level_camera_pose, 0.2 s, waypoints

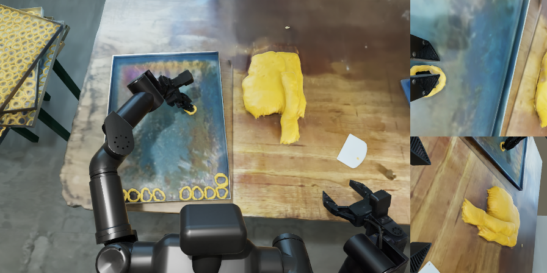R 463 973 210, -29 58 76, 94 1 35, 103. L -59 1140 619, 48 87 15, 30 0 -95, 20. Camera 1165, 1 93 37, 100 -1 0
R616743302471558576594501535103 L485785405548587515530500405020

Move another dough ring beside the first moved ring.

L486785405548587515530500405020
